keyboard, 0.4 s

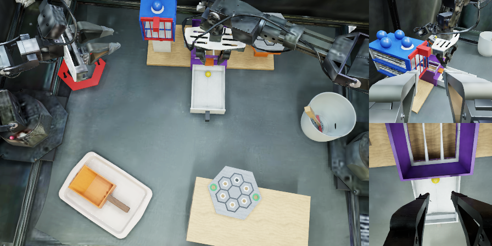R 87 818 430, 1 100 0, 99 -1 -10, 28. L -151 646 393, 87 27 40, 42 0 -91, 29. Camera 916, 1 96 30, 100 -1 0

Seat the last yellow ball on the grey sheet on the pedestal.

R> f12 w1 x1
